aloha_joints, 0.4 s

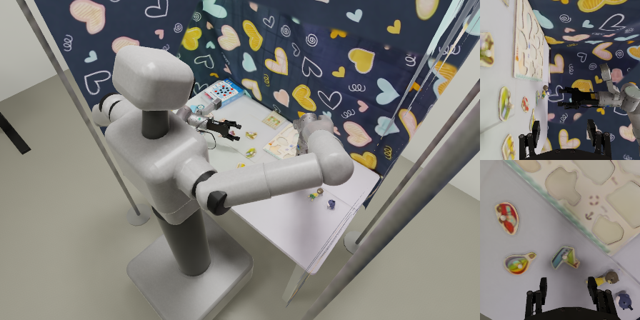R joints 108 39 -131 -91 99 59 6, 430 -225 100, 1 2 -100, 72 -70 0, 59. L joints -2 50 31 -98 -123 35 -16, 394 81 119, 45 -89 -9, 5 -7 100, 69. Camera -247 -557 1118, 43 42 -80, 70 -72 0
[-0.027, 0.872, 0.548, -1.702, -2.151, 0.606, -0.275, 0.98, 1.883, 0.688, -2.281, -1.586, 1.724, 1.038, 0.113, 0.84]

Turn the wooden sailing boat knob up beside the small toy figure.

[-0.027, 0.872, 0.548, -1.702, -2.151, 0.606, -0.275, 1.00, 1.925, 0.674, -2.321, -1.592, 1.745, 1.024, 0.127, 0.85]
